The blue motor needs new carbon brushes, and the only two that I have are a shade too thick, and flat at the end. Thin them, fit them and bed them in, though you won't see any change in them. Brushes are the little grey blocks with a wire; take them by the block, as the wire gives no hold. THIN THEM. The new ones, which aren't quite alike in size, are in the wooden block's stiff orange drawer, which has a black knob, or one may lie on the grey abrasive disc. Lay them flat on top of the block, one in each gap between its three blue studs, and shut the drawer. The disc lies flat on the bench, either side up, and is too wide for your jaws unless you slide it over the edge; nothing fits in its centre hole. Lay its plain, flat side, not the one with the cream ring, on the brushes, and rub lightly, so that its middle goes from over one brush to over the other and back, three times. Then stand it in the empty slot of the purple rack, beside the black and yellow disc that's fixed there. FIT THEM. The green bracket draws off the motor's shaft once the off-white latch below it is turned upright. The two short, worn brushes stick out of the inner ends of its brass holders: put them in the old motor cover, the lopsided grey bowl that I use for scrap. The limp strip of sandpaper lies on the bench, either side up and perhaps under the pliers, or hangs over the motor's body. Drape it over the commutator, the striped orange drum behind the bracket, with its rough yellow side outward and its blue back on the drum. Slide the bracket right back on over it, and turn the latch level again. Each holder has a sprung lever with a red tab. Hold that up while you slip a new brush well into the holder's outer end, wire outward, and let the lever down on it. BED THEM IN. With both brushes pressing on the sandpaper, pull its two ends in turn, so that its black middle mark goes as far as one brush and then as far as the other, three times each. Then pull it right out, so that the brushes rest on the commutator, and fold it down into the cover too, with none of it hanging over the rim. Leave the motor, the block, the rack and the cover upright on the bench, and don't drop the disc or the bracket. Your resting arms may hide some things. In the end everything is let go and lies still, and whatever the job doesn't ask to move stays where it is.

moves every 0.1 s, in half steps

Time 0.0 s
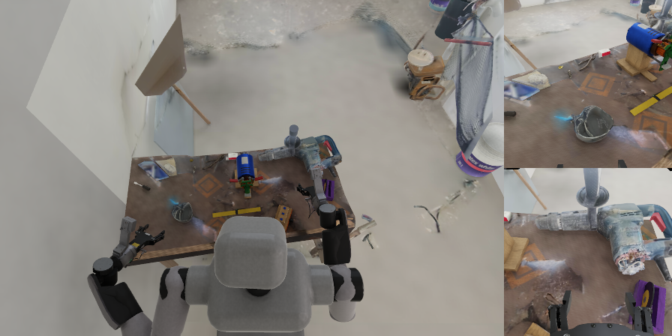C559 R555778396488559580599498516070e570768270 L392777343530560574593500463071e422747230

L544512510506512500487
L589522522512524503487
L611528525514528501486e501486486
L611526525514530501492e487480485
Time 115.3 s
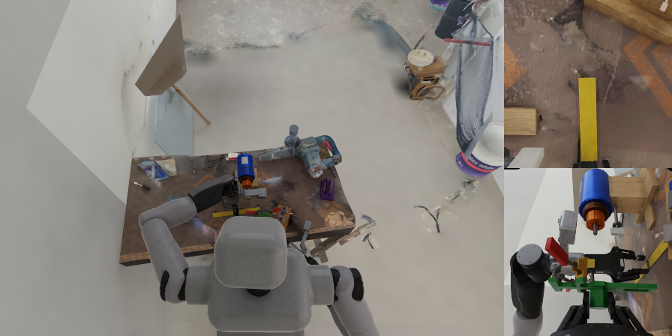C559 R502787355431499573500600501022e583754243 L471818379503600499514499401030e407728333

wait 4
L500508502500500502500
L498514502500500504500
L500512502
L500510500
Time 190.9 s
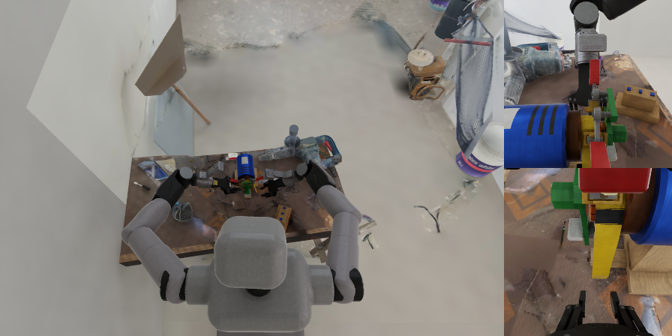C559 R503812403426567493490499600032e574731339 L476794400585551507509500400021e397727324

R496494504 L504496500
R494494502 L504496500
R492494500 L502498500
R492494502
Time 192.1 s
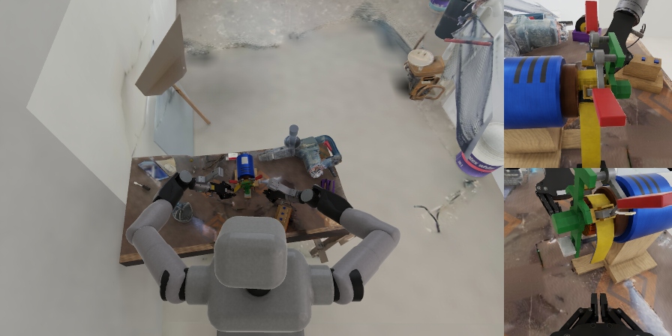C559 R505804399427557539536483592003e603730320 L469808399580560506508500400021e399730325

R423452432505560530500 L446516498496500534490
R417450432501560532500e477580445 L448508496497500532490
R413446432498562534500e444600451 L446500496499500530490
R409444434496562536500 L446494498499500530490
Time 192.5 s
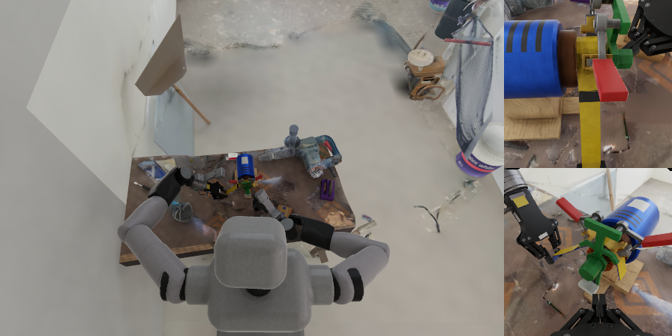C559 R492793389446541574577490563000e599745309 L458810398563577505508499400021e395723325

R438468453495532522500 L446490498499498530490
R467488478498506510500 L448488496499500530490e482480491
R500496504 L446486496499500528490e486484491
R498494504 L450484498497498526490
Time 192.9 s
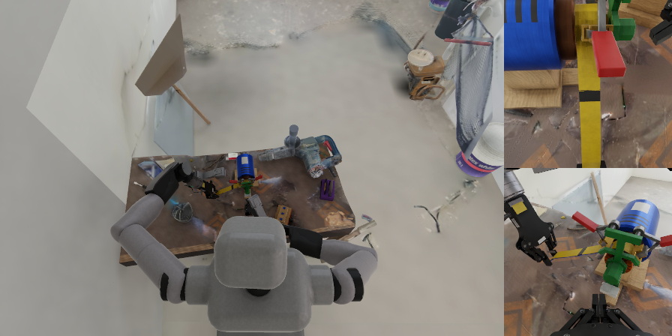C559 R485790383453537580586498551000e592753307 L446808397543590503509500400021e391718323

R498494504 L448484498499500524490
R496494504 L444486495499500520490
R496494504 L442484493497500514490
R498494504 L442482495499500512490
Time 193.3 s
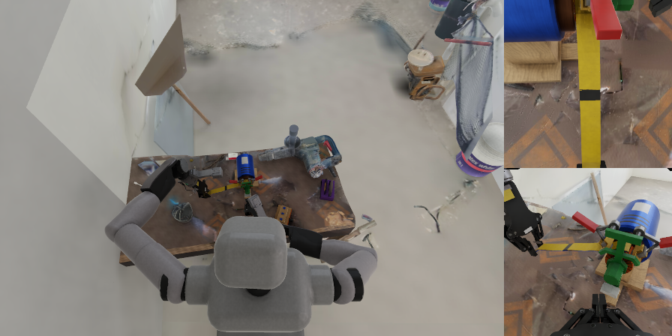C559 R485790383453537580586498551000e591753307 L435804396531595502508500400021e389714322

R498494504 L444480497500498510490
R498494504 L444480495500498508490
R498494504 L442480495500500510490
R498494504 L444480495500500510490
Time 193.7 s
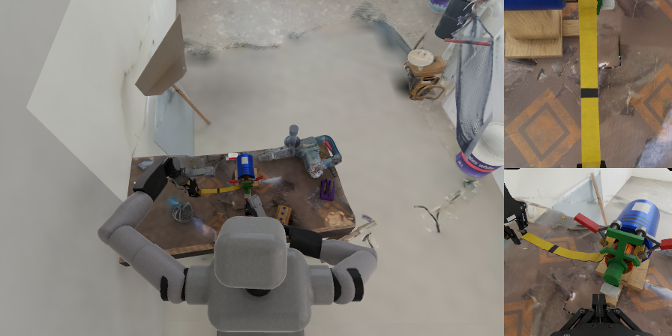C559 R485790383453537580586498551000e591753307 L424800395524597502509500400021e386710320

R498494504 L470488499
R500494504 L490496500
R500496502 L500466498501496488490
L500432498503490478490
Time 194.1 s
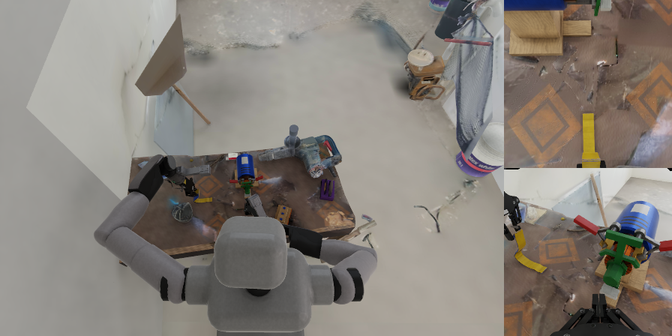C559 R485790383453537580586499551000e591753307 L422795395529596503511499401021e384709317

L494416506507486476490
L496418504507488476490
L498428502505490480490
L498436502505490482490
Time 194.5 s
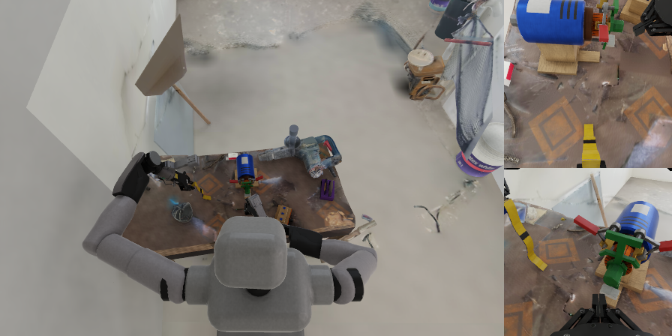C559 R485789383453537580586499551000e591753307 L422779395543590509519501402021e380705310

L500442502505492484490
L496444502505492484490
L498444502505492484490
L496444500505492484490
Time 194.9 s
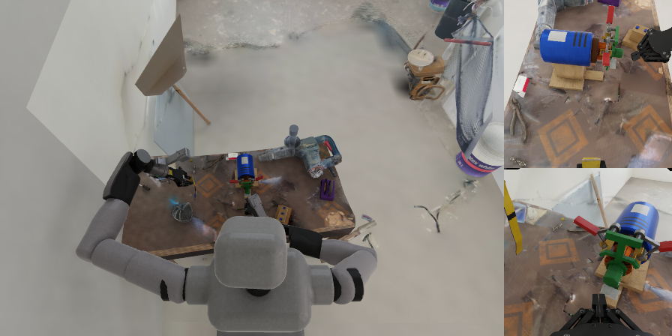C559 R485789383453537580586499551000e591753307 L423769396552584514524501403021e377704306

L496444498503492484490
L494446496503492486490
L489452487505492486490
L483458479505494486490
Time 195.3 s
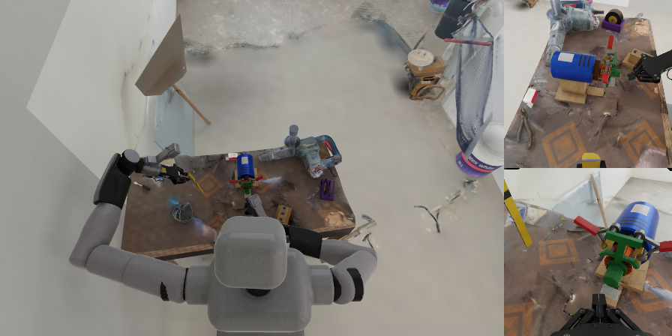C559 R485789383453537580586499551000e591753307 L422757394561576520530501405021e375702299

L473472471502494492490
L472484465500496494490
L474494461
L472500461500498498490
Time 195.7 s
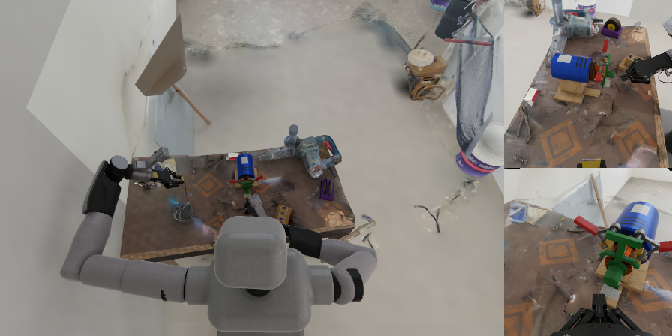C559 R485789383453537580586499551000e591753307 L417754387564574522532500405021e373700291

L474502461500498496490
L472502461
L472504461
L472502461500498498490
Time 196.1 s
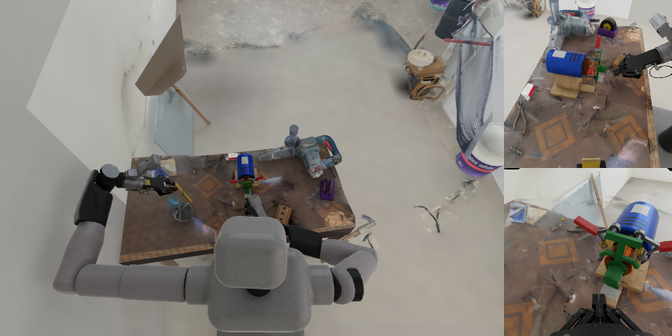C559 R485789383453537580586499551000e591753307 L411754379565572523533500406021e372698283

L472502461
L472504461500498498490
L485502477
L492502490
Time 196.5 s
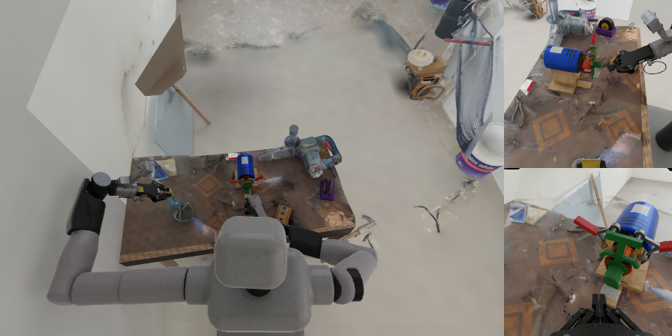C559 R485789383453537580586499551000e591753307 L407754374566571524534500406021e372697277

hold
hold
hold
hold
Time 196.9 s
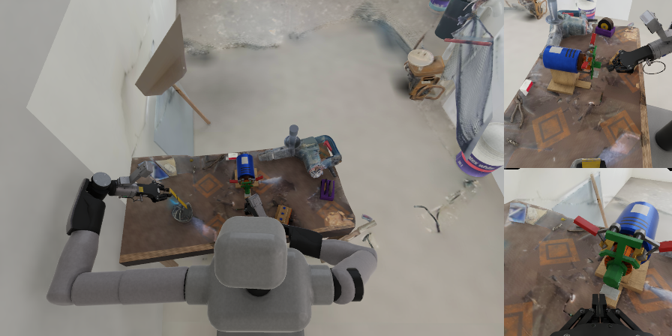C559 R485789383453537580586499551000e591753307 L407754373566571524534500406021e372697277

hold
hold
hold
hold
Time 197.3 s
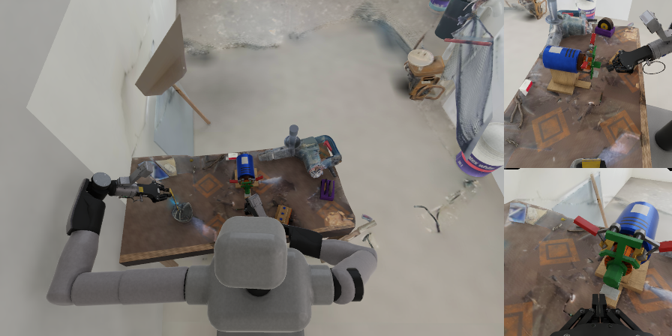C559 R485789383453537580586499551000e591753307 L407754373566571524534500406021e372697277

hold
hold
hold
hold
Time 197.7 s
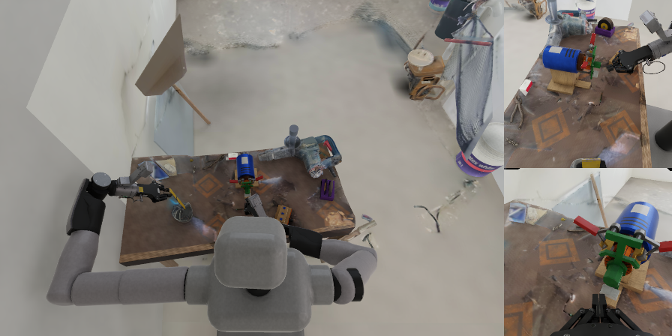C559 R485789383453537580586499551000e591753307 L407754373566571524534500406021e372697277

hold
hold
hold
hold
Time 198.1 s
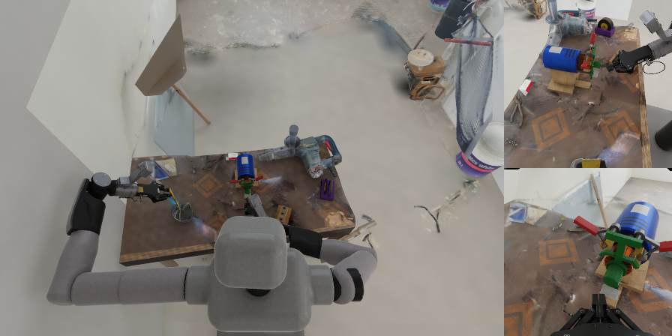C559 R485789383453537580586499551000e591753307 L407754373566571524534500406021e372697277

hold
hold
hold
hold
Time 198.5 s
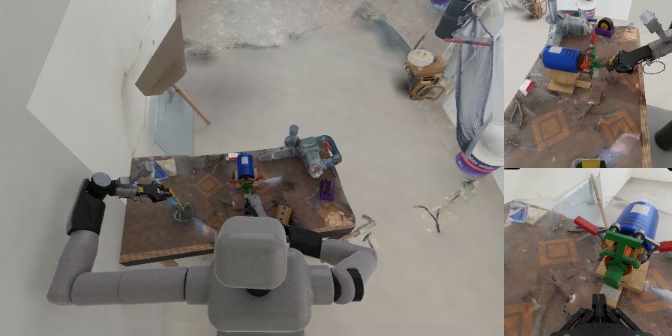C559 R485789383453537580586499551000e591753307 L407754373566571524534500406021e372697277

hold
hold
hold
hold
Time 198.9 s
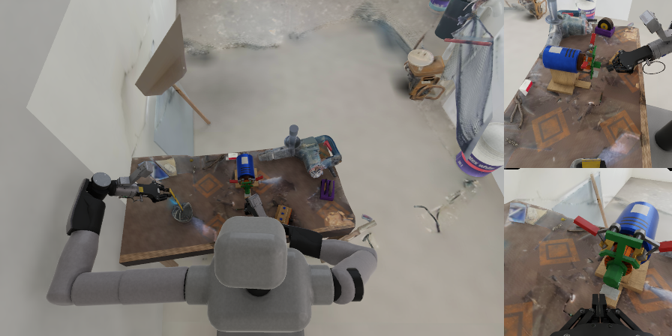C559 R485789383453537580586499551000e591753307 L407754373566571524534500406021e372697277

hold
hold
hold
hold
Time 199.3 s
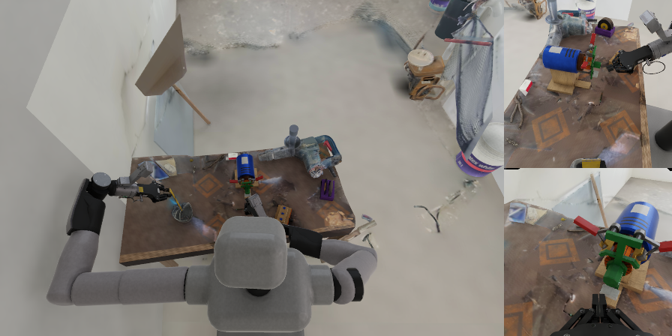C559 R485789383453537580586499551000e591753307 L407754373566571524534500406021e372697277

hold
hold
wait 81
R497500518
R494500536
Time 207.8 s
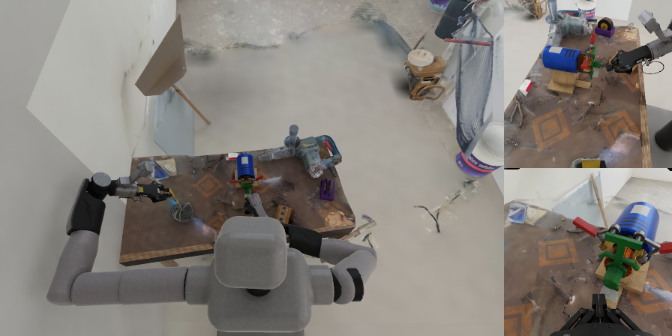C559 R484789385453537580586499551000e591753307 L407754373566571524534500406021e372697277

R494498534
R497498520
R497500514
R499502514
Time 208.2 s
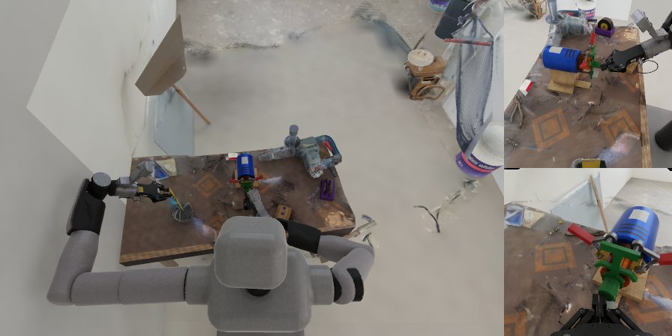C559 R483789389453537580586499551000e589753309 L407754373566571524534500406021e372697277

R501500512
R502500506
R504500506
R504500506
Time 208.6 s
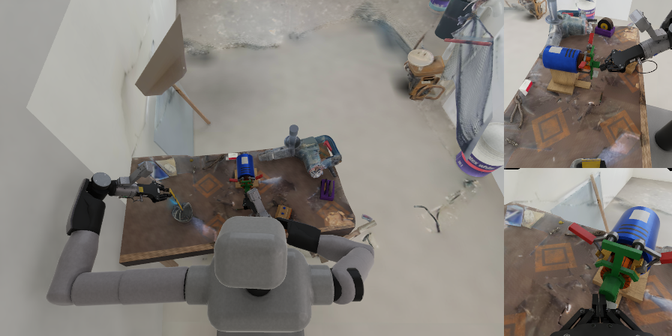C559 R483789390453537580586499551000e589753310 L407754373566571524534500406021e372697277

R505500482
R508500458
R502504464
R499506484
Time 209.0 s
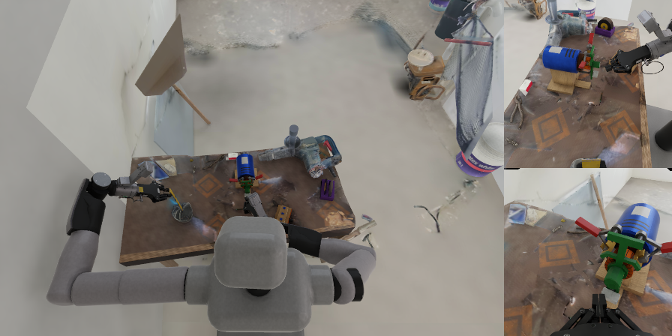C559 R484789385453537580586499551000e590753307 L407754373566571524534500406021e372697277

hold
hold
hold
hold
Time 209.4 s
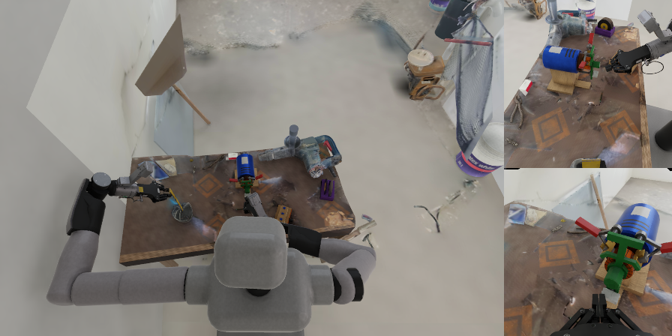C559 R484789385453537580586499551000e590753307 L407754373566571524534500406021e372697277

hold
hold
hold
hold
hold
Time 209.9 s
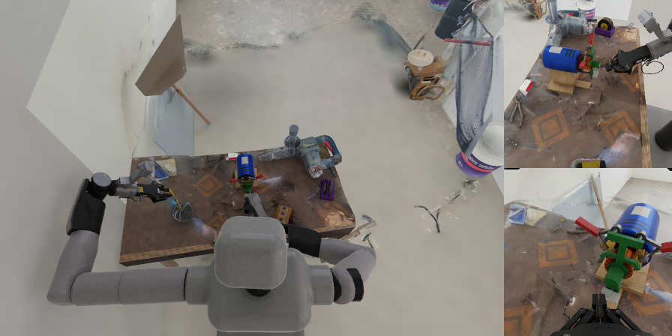C559 R484789385453537580586499551000e590753307 L407754373566571524534500406021e372697277

hold
hold
hold
hold
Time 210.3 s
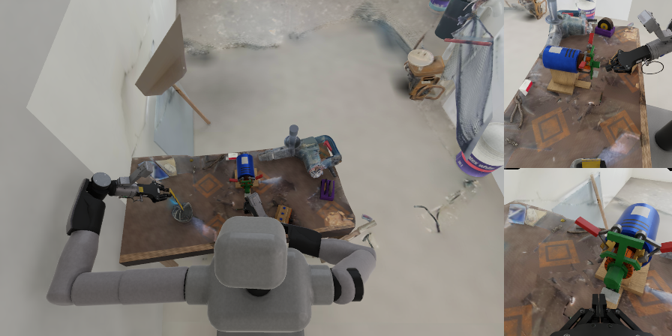C559 R484789385453537580586499551000e590753307 L407754373566571524534500406021e372697277

hold
hold
hold
hold
hold
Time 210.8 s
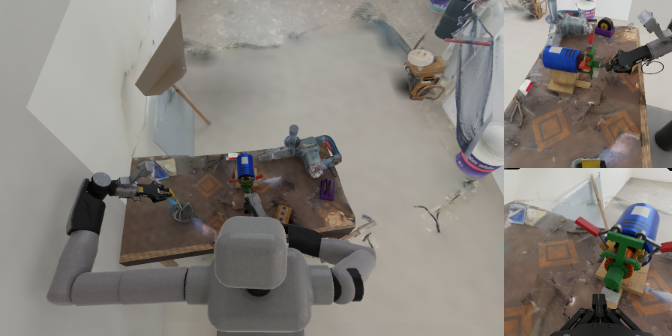C559 R484789385453537580586499551000e590753307 L407754373566571524534500406021e372697277

hold
hold
hold
hold
hold
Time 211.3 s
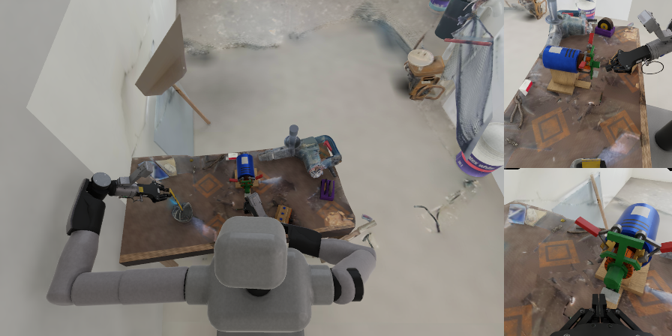C559 R484789385453537580586499551000e590753307 L407754373566571524534500406021e372697277

hold
hold
hold
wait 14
R527486485500498500514 L500522500
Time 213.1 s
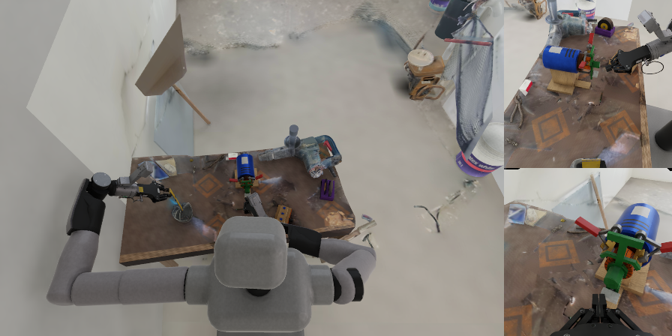C559 R485788384453537580586499551001e592752307 L407754373566571524534500406021e372697277

R553470470500498500512 L500542500
R577458472500500500521 L500552500
R587450478500500500513 L502552500
R591446482500500500514 L502554500496500502490
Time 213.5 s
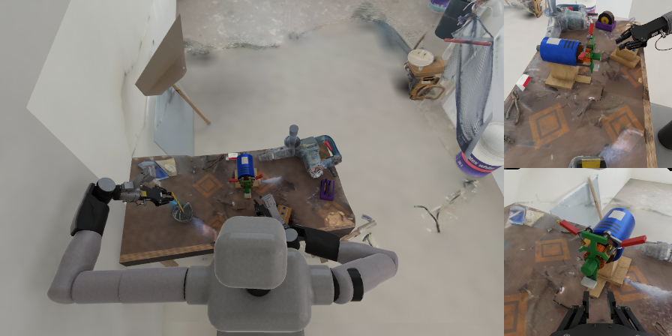C559 R500780379452537580586499551024e605743301 L407764373566572524534500406021e372697278

R593444482500500500508 L502554500
R556468491e542454464 L508552502498500504490
R520490499e511490482 L510552502498500506490
L514550503498502508490
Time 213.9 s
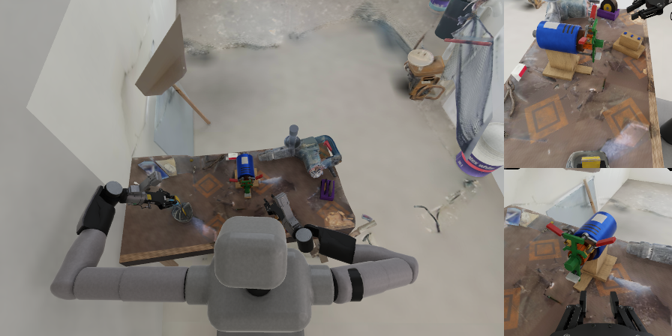C559 R510774377453537580586499551030e614734295 L407773374563574523535500406021e372698281

L518550503496502508490
L510550500496500508490
L500550496496500510490
L488548491493500512490
